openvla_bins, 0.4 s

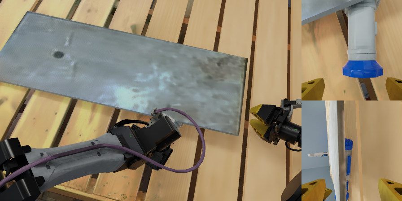R 314 50 907, -76 -38 52, 25 57 78, 61. L -2 123 828, 16 6 99, 84 51 -17, 70. Camera 858, 10 -48 -87

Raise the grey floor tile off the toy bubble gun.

129 127 128 128 127 128 163 128 128 129 128 128 128 190
